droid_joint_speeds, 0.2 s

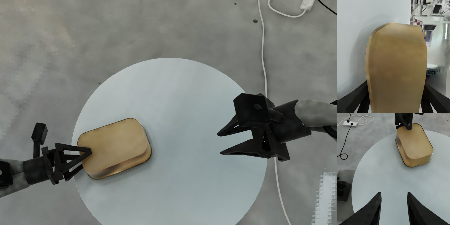R joints -50 72 -58 -113 39 4 -61, 428 -106 220, -12 78 -62, 99 8 -8, 33. L joints -32 56 -59 -69 105 42 -52, 447 198 42, 34 -90 -27, 10 -25 96, 55. Torso joints 520. Base. Camera 299 -15 709, 36 2 -93, -1 -100 -3

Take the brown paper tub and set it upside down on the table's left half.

[0.00, 0.00, 0.00, 0.00, 0.00, 0.00, 0.00, 0.63, 0.00, -0.02, 0.01, 0.02, -0.01, 0.02, 0.00, 0.41, 0.000, 0.000, 0.000, 0.00]
